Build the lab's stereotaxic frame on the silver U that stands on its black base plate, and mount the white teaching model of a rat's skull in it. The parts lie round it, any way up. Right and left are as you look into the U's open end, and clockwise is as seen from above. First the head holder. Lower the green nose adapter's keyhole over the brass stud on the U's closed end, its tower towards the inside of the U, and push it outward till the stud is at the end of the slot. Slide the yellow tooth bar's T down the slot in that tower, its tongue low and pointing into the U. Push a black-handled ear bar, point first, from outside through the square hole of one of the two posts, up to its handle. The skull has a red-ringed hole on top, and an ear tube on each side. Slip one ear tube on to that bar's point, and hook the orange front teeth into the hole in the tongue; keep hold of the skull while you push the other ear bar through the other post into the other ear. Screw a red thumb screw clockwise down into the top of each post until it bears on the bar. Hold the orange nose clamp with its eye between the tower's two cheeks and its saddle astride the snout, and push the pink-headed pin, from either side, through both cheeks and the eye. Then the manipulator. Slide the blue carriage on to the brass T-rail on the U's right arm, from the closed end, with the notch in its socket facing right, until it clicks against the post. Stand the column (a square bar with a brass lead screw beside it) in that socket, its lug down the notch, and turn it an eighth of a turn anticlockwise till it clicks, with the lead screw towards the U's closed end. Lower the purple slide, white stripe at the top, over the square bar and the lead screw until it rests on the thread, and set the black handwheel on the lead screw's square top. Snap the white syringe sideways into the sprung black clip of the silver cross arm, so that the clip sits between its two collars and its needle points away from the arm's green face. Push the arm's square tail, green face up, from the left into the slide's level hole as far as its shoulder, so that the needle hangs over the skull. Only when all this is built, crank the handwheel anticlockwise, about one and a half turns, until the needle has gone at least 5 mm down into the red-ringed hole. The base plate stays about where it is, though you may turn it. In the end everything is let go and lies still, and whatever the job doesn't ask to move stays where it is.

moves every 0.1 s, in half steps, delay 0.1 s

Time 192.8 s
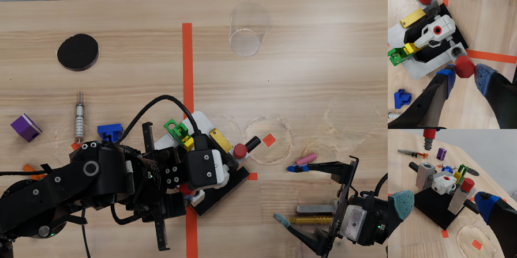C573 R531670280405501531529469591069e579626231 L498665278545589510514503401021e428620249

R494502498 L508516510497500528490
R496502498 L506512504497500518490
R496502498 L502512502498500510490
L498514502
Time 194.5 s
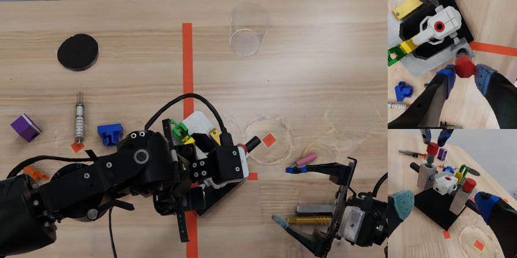C573 R530670280405501531529470591069e578627231 L500671279528596507515503401021e437621255

L504512498
L504512500
L504508500
L500506502e504514490
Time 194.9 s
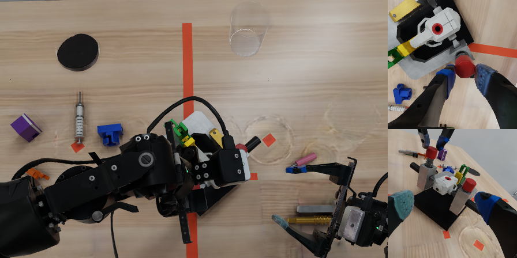C573 R530670280405501531529470591069e578627231 L500673279528596507515503401021e438622254

L500506502e504516490
L498508498
L498506498
L498506500
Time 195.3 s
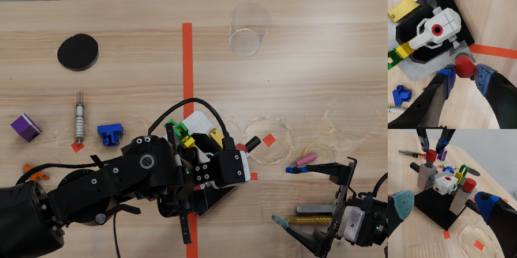C573 R530670280405501531529470591069e578627231 L500675279528596508514504401021e438624253

L498508500
L498508498
L498508498
L498508500
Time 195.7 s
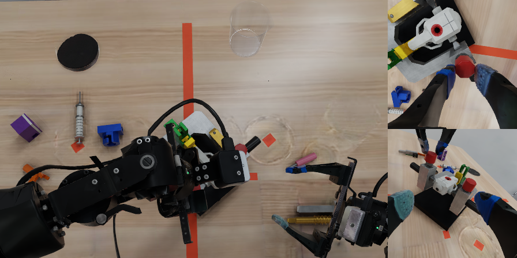C573 R530670280405501531529470591069e578627231 L500676279528596508515504401021e438625253

L498506500
L498504500e504508494
L500500500
hold
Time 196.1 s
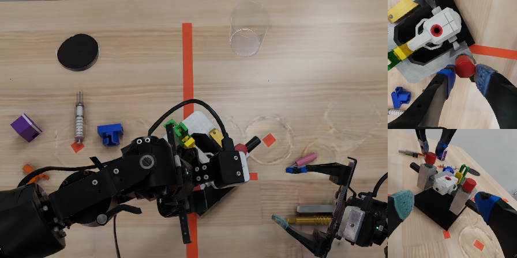C573 R530670280405501531529470591069e578627231 L500676279528596507514503401021e439625252

hold
hold
hold
L500500500500514500490
L500500500500526500490
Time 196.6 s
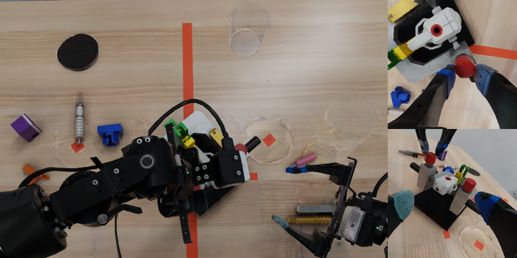C573 R530670280405501531529470591069e578627231 L500676279528596507513503401021e439625252

L498500500500530500490
L498500502500530500490
L498502502500530500490
L498500502502532500490
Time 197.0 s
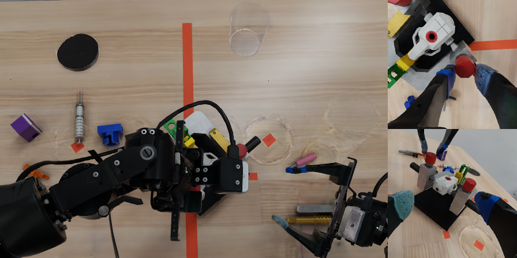C573 R530670280405501531529470591069e578627231 L500676279529596501491504400021e439624254

L498500500500532500490
L500500500500530502490
L498500502500518502490
hold
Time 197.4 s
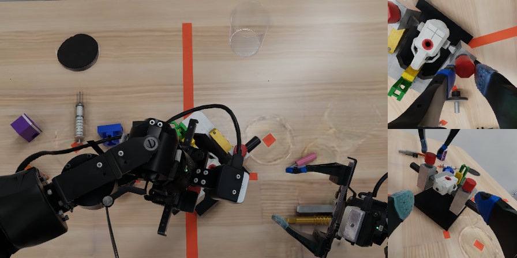C573 R530670280405501531529470591069e578627231 L500676279528596495471503404021e440622256

hold
hold
hold
L500500500500500500516
L502500500500502500516
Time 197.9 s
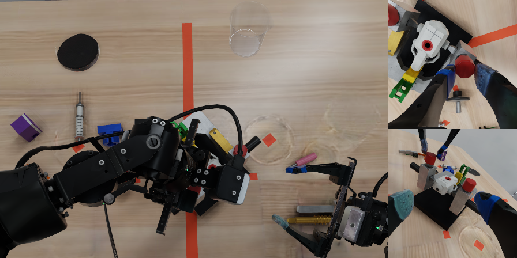C573 R530670280405501531529470591069e578627231 L500676279528596494469503405021e440621257

L500500500500502500513
hold
L502498502502486498500
L502500502504474496500
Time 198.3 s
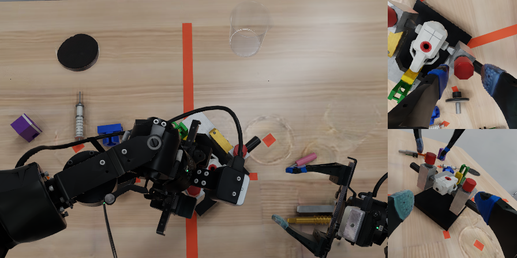C573 R530670280405501531529470591069e578627231 L501677279528596494470503405035e440621257

L502502496502470494500
L496504498502466496500e489528471
L498502500502466496500e493530470
L502502496502466494500
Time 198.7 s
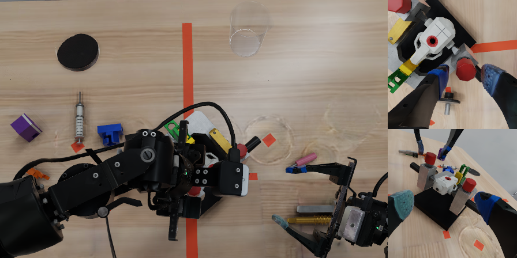C573 R530670280405501531529470591069e578627231 L501677279532595503492506400035e438624254

L500502498504464494500
L498502498502464496500
L498502498502464496500
L500500498504464494500
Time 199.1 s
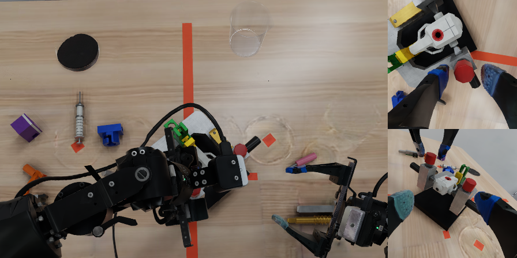C573 R530670280405501531529470591069e578627231 L502677280533593514519508402035e437628249

L498502496502462494500
L498502498502462494500
L498502498502462496500
L500500498502462496500
